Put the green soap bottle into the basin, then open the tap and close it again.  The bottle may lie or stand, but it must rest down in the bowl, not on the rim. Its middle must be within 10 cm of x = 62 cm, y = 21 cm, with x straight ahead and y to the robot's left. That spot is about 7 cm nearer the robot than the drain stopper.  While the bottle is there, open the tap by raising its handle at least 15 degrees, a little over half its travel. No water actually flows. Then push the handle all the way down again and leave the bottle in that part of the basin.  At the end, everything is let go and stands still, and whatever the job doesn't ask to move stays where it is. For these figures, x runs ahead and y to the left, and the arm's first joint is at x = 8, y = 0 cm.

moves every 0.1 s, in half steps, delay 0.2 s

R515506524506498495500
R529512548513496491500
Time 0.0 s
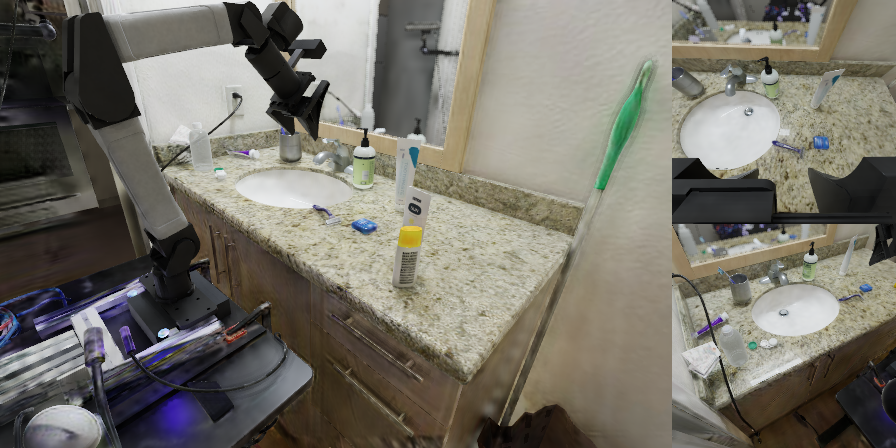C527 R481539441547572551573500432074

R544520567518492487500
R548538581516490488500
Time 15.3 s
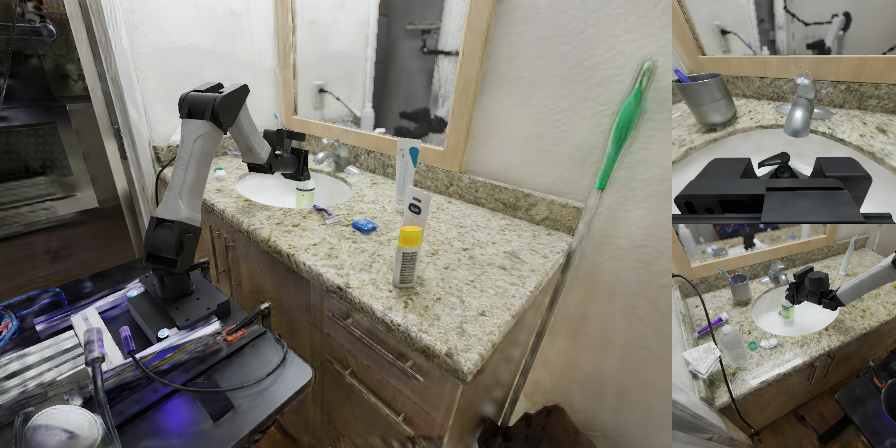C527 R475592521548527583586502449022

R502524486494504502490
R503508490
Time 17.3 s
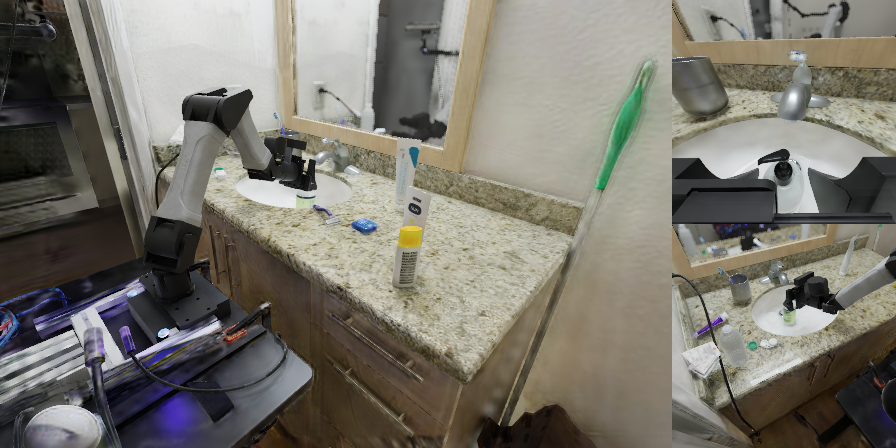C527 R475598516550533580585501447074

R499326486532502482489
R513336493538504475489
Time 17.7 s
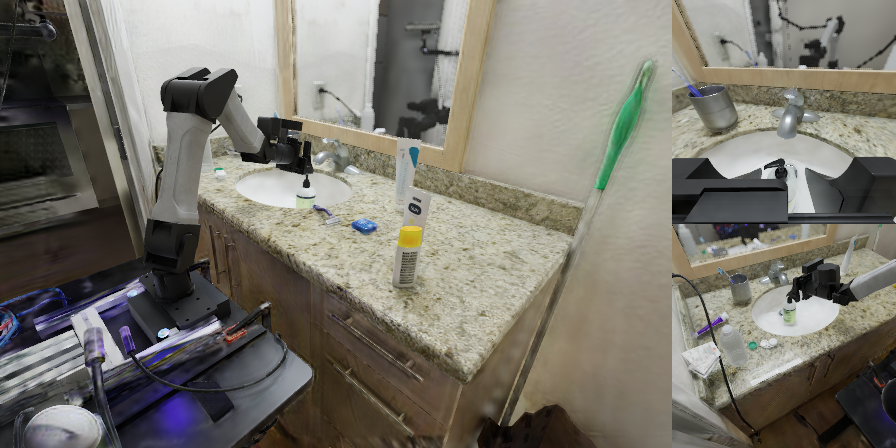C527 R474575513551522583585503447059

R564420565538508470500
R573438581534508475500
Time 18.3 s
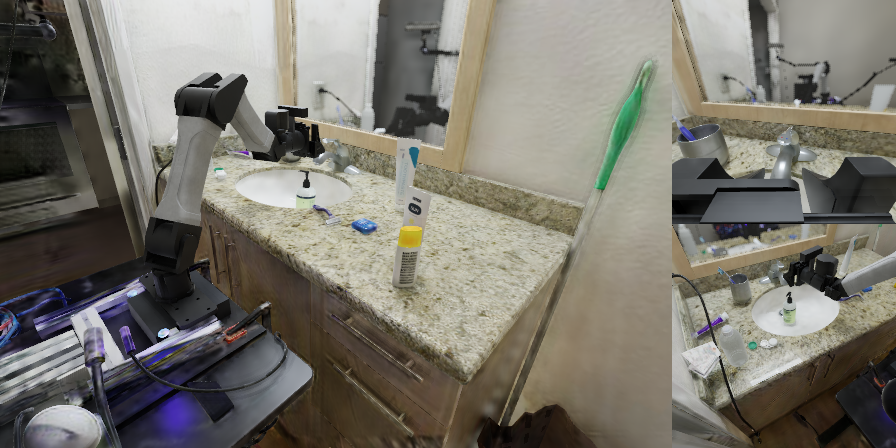C527 R486567525556502583583500444056

R531472547515502489500
R527480537513502491500
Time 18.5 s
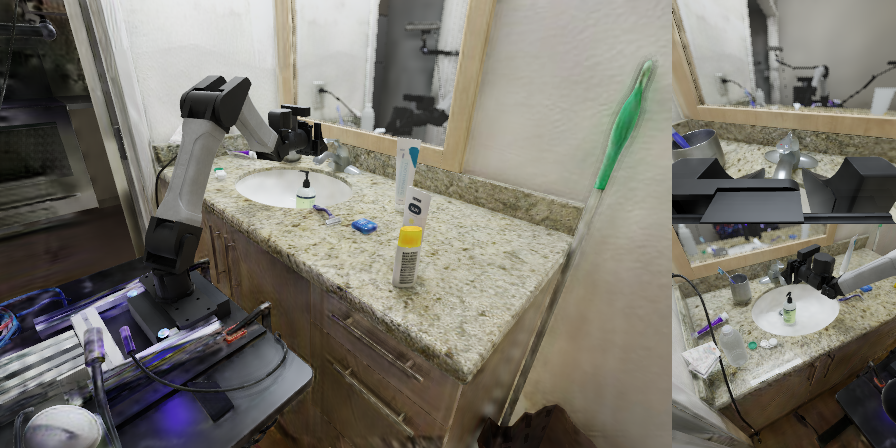C527 R487565527556499583583500444056

R522486531510502493494
R520490528507500493494
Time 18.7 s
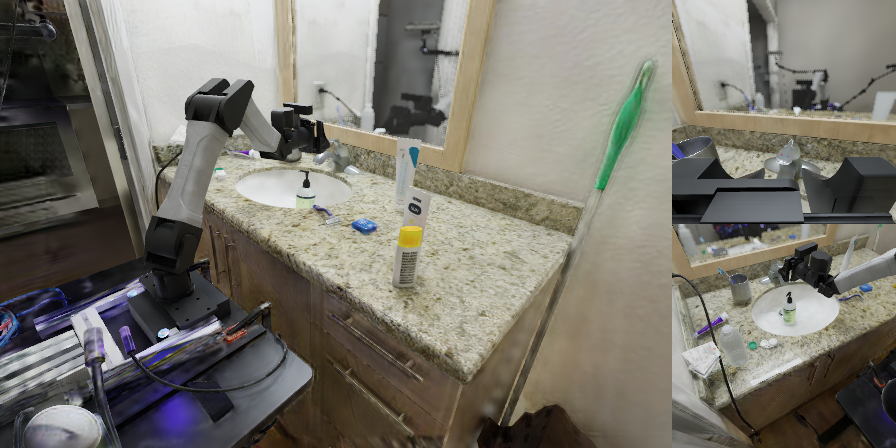C527 R489564530556497583583501444056

R518488529507500493500
R518492529505500494500
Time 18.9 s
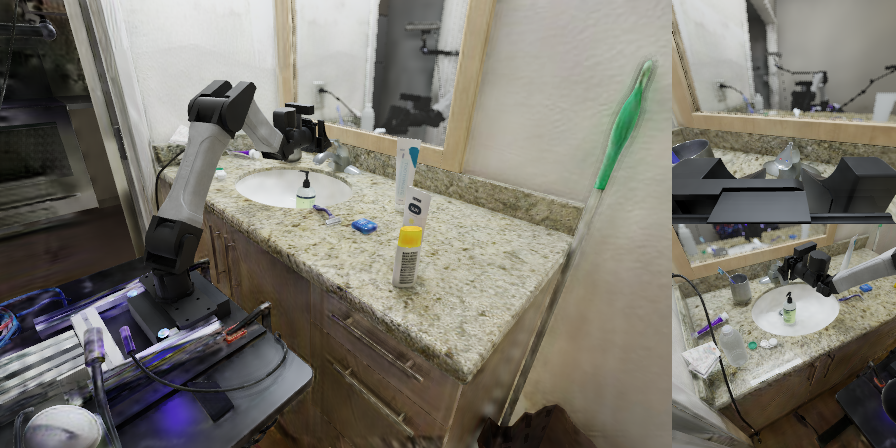C527 R490563531557496582582501443047

R518496529504500495500
R515502528
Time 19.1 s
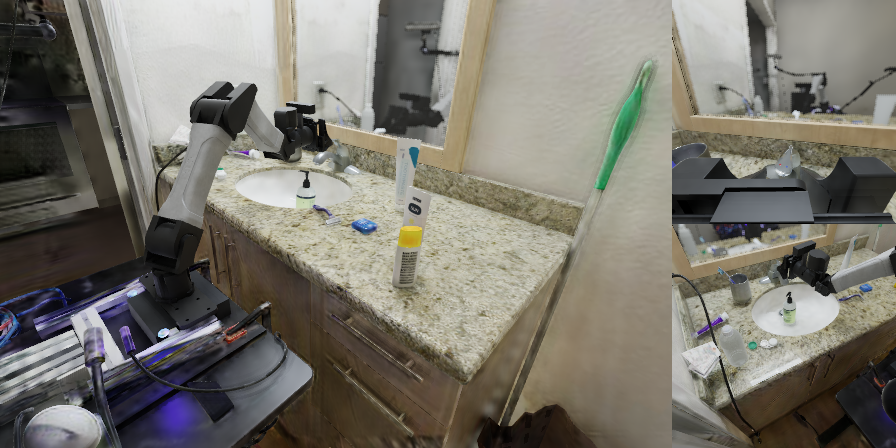C527 R491562533557494582582501443050

R514508522
R509512516
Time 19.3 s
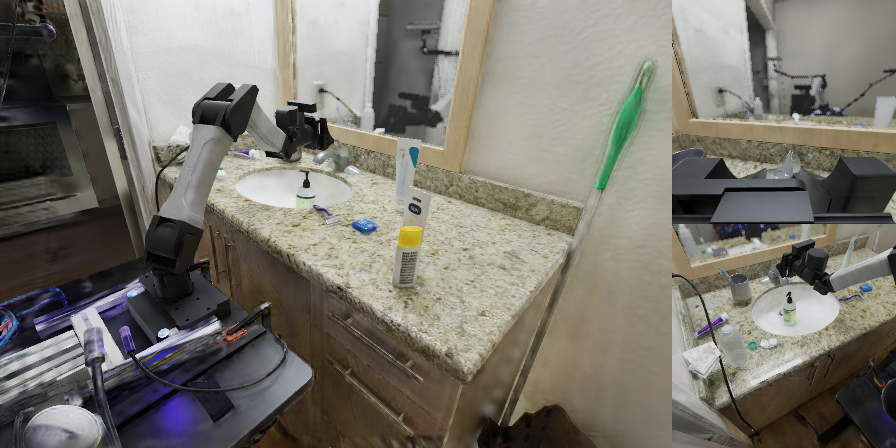C527 R492561534557492582582501443050

R507512513
R505512514
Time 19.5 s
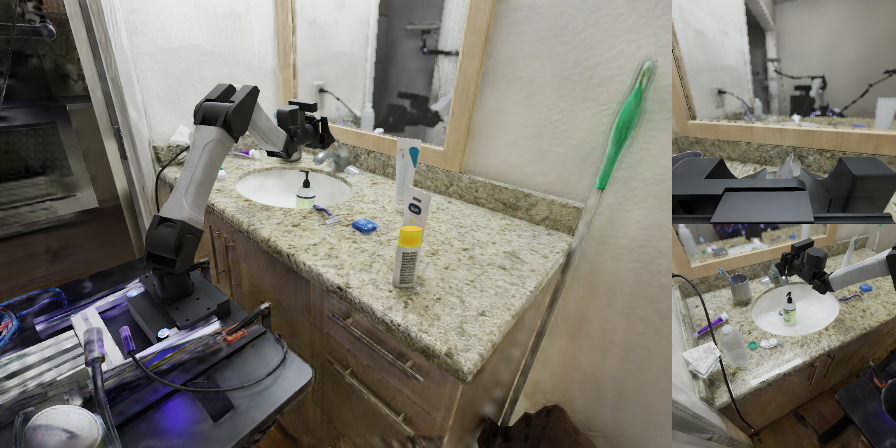C527 R493561534557492582582501443050

R505510514
R505510514
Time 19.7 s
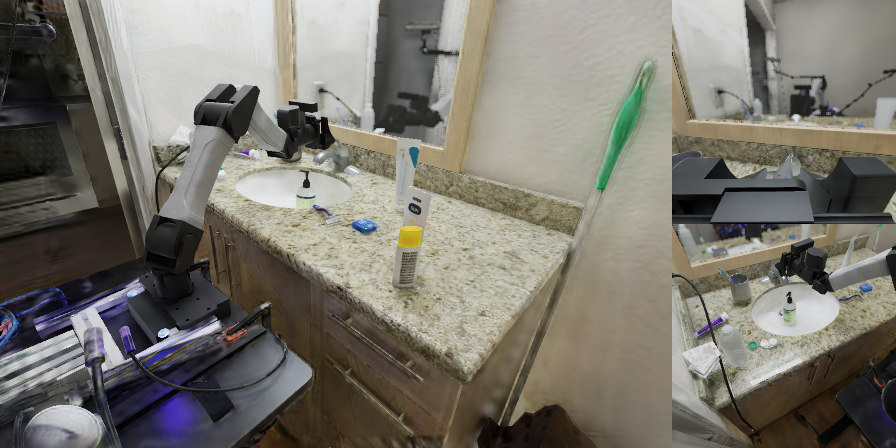C527 R493561534557493582582501443050

R503510510
R502504506
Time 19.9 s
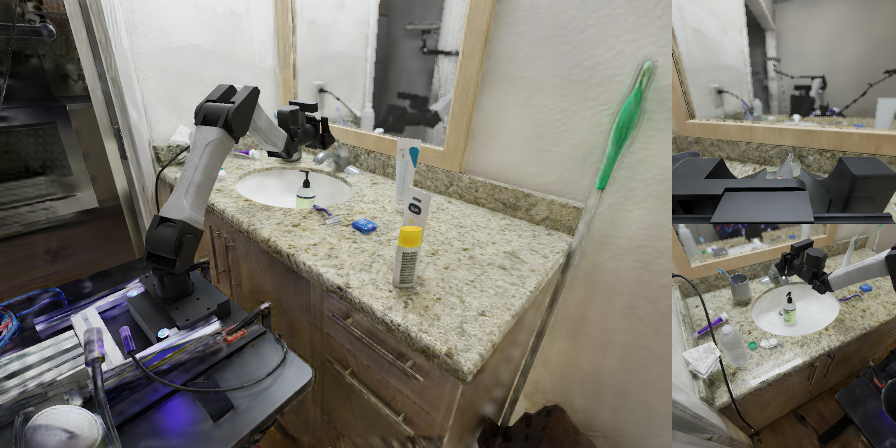C527 R493562535557492582582501443050

R501498504
R500492503
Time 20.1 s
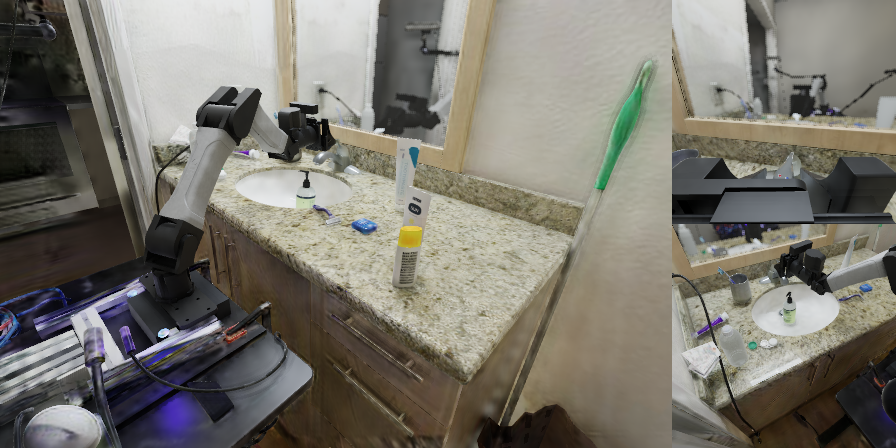C527 R493564536557493582582500443050

R500492503
hold
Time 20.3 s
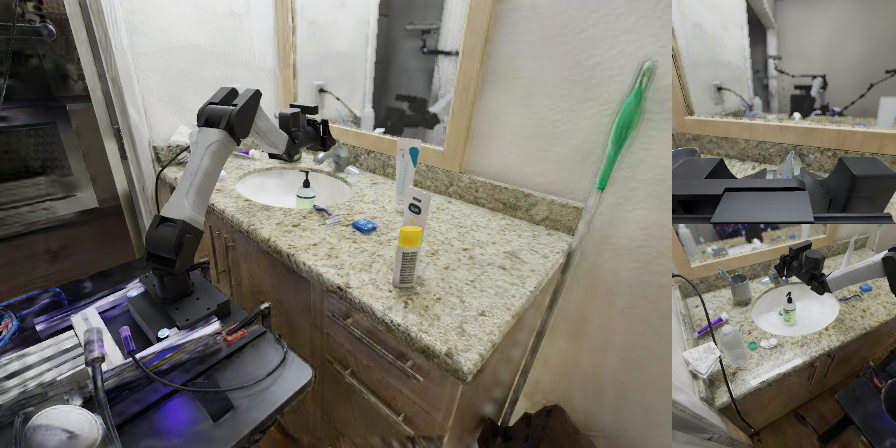C527 R493563536557493582582500443050

hold
hold
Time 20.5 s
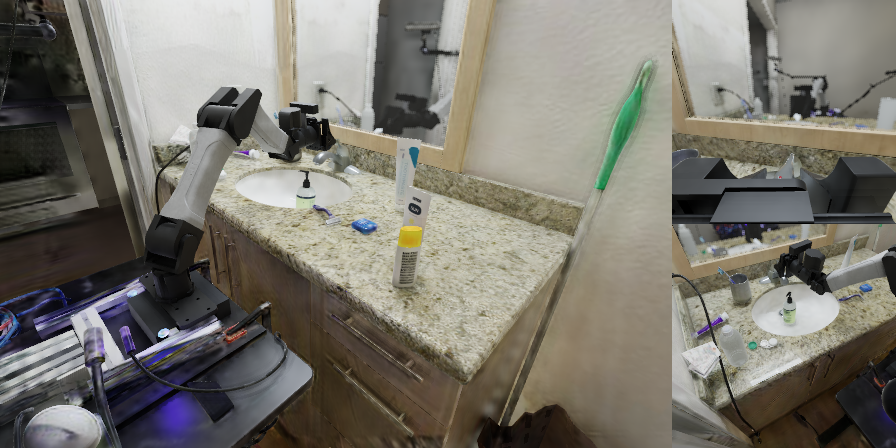C527 R493563536557492582582500443050

hold
R500500500500500500493
R500500500500500500493
R500500500500500500487
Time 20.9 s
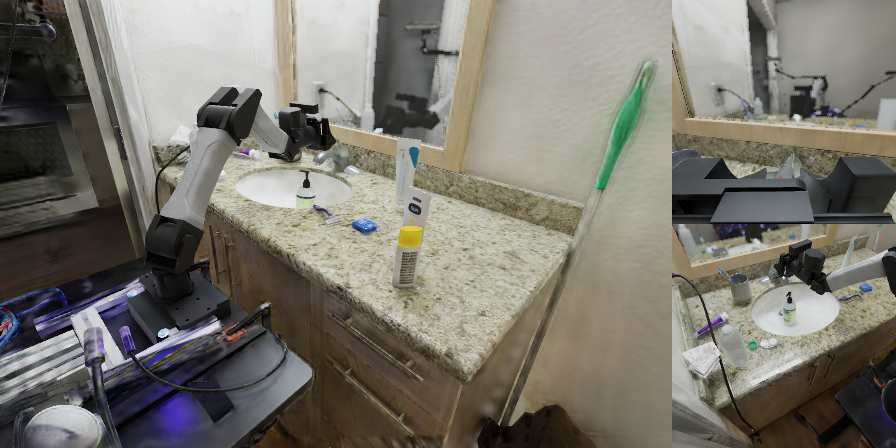C527 R493562536557492582582500443045

R500500500500500500487
R500500500500500500487
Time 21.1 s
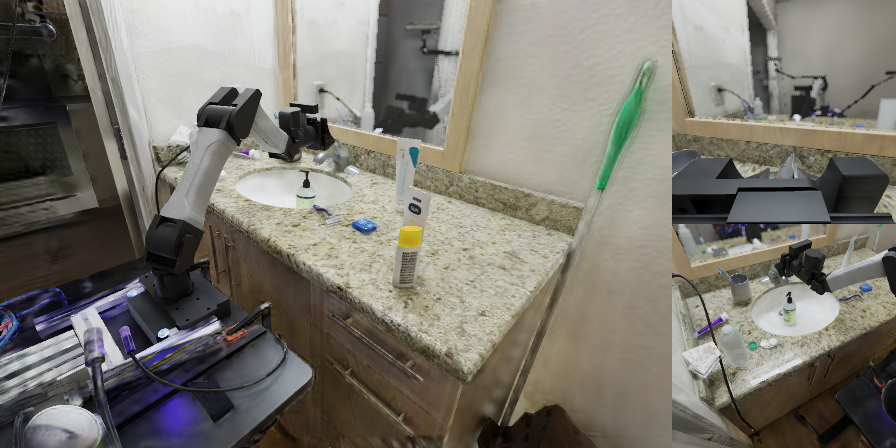C527 R493562536557492582582500443036

R497500500501500502487
R497500500501500502493
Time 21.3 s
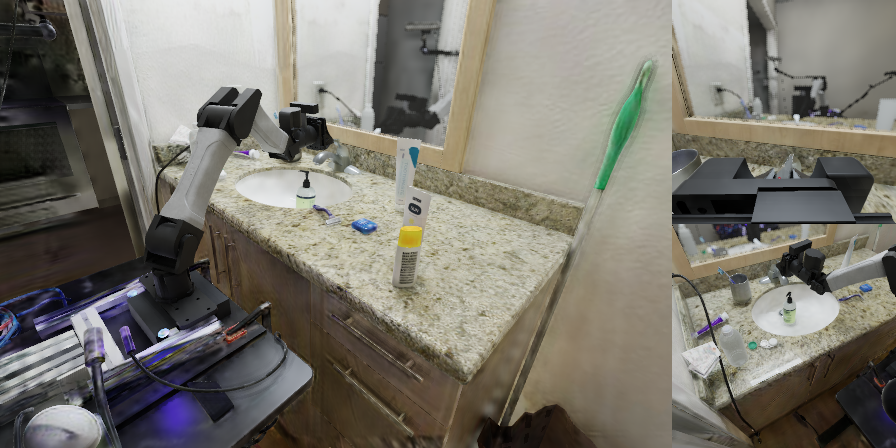C527 R494562536557492582582499443028

R497500500501500502487
R499500498501500502493
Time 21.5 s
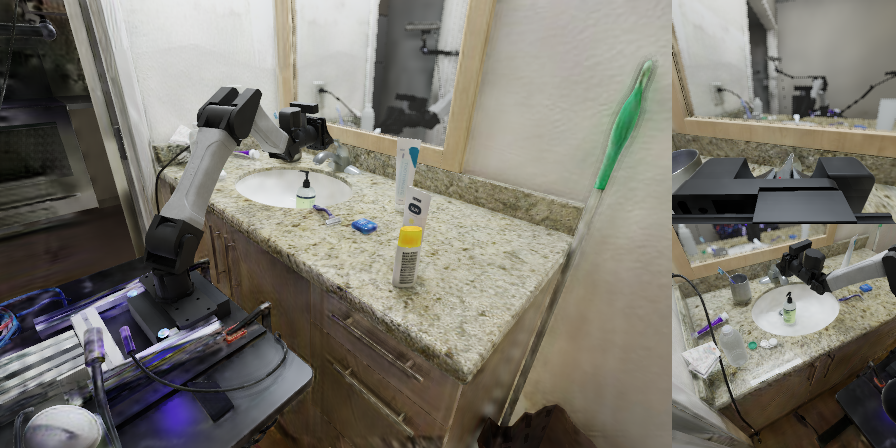C527 R494562536557492582582499443026

R499500498501500502493
R505498504495500506493
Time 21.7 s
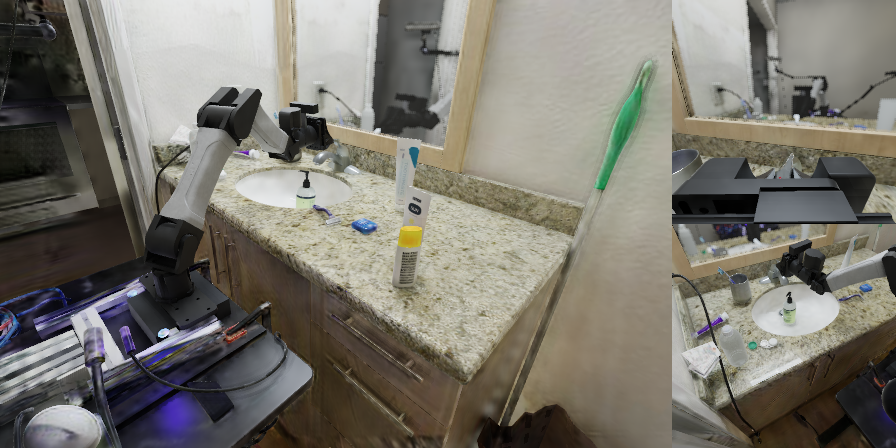C527 R494562536557492582582499443026

R510496507489500513490
R515492514481500521490
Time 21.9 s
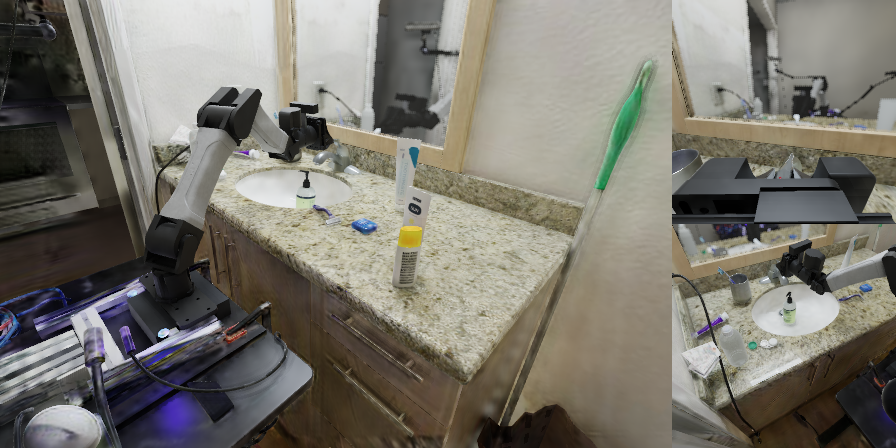C527 R494562536557492582582499443026

R517492517474498526490
R513496511477496519490
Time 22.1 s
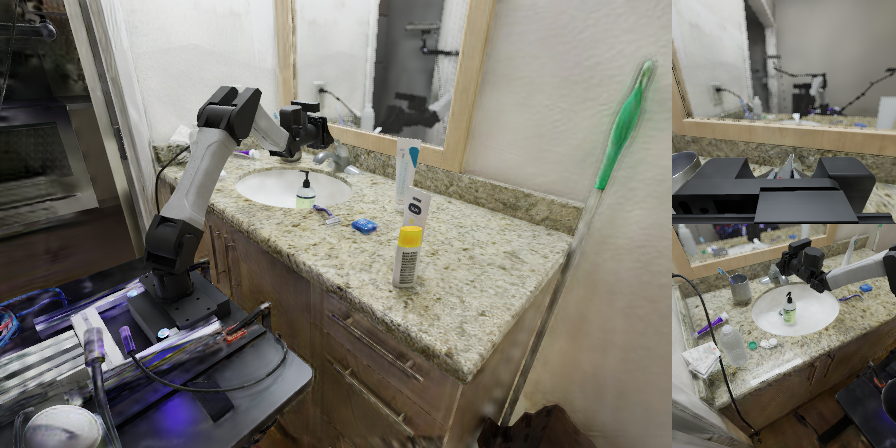C527 R495562537558497581582502442026

R511498509480496517490
R511498509484496516490
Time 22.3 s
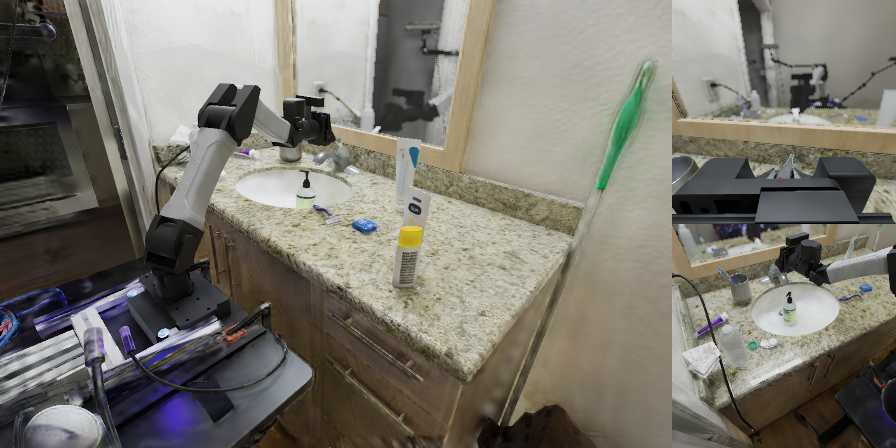C527 R496561538558507581581503442025

R514498512484496519490
R510500510489496515490
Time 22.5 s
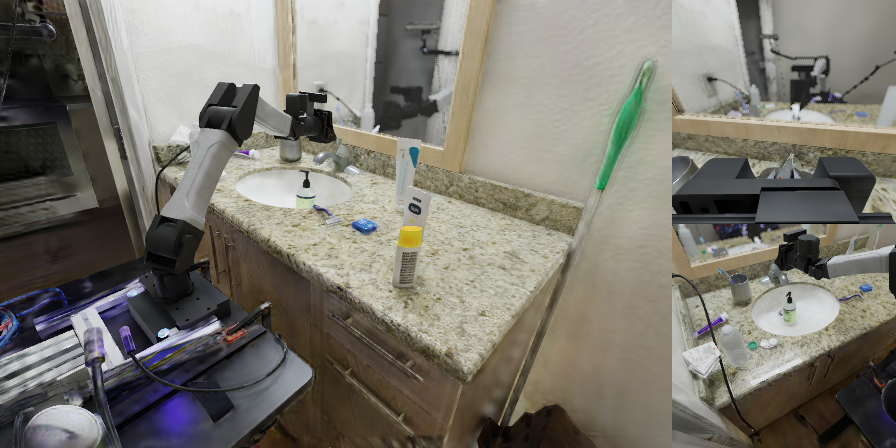C527 R497561539558513581581503442025

R510500510489496515490
R513500511487496517490
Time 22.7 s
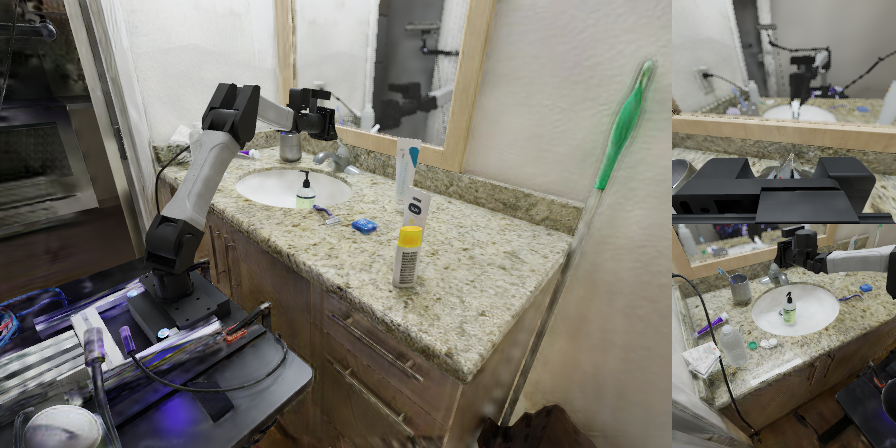C527 R498560540557519580581504441025

R510500510489496515490
R506502505494496509490
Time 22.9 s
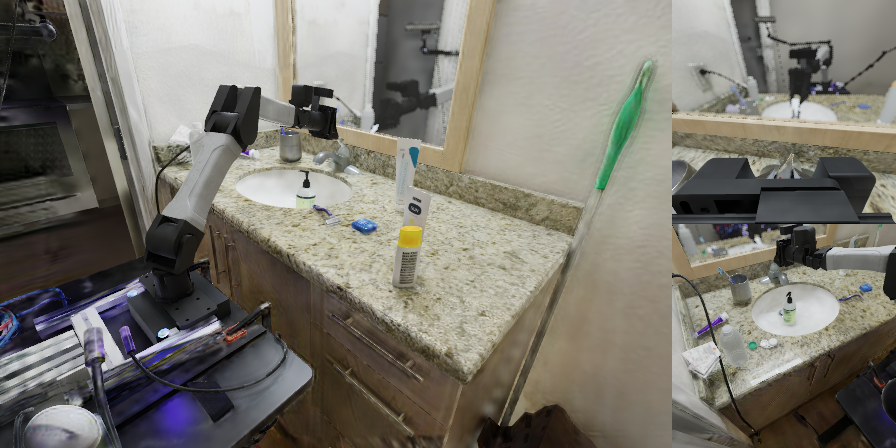C527 R498560541557524579580506441025

R501502502498496504490
hold
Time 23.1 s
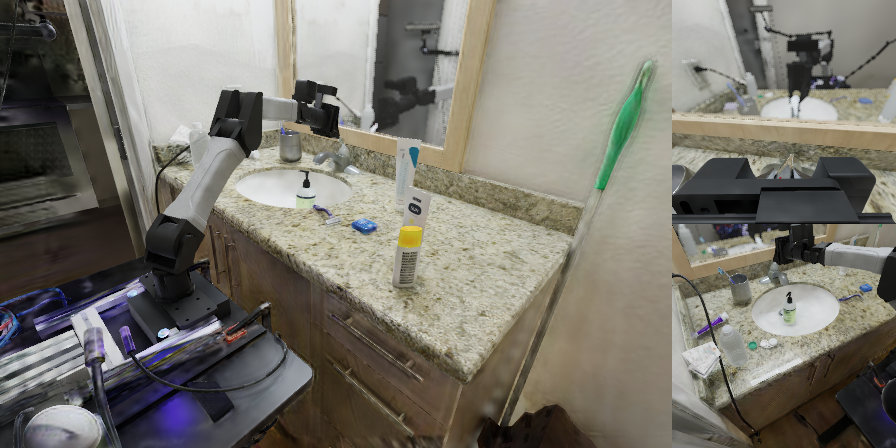C527 R499560541556527578580506441025

hold
R498502497505496496490
